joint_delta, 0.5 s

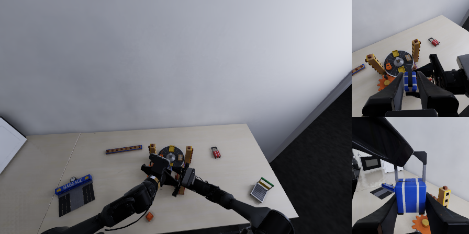R joints 36 86 -34 -35 -53 25, 261 18 273, 44 90 0, 90 -44 -1, 40. L joints -63 77 -77 34 54 -47, 252 22 348, 71 -35 -61, -44 -90 0, 22. Camera -40 7 971, 69 -4 -72, -3 -100 2

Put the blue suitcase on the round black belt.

R500500500500500500488 L514515498495481505499
